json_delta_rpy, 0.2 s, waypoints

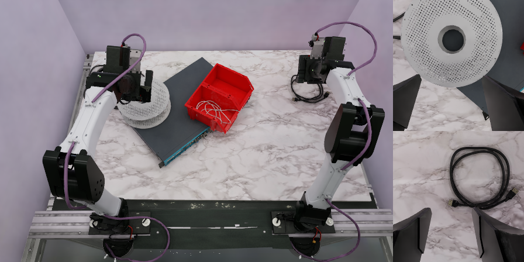R 508 -372 133, 68 1 -73, 1 -100 -1, 58. L 386 254 199, 62 -8 -78, -13 -99 0, 86. Camera -164 45 948, 48 0 -88, 0 -100 0

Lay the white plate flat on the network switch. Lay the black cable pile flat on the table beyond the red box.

{"done": true}
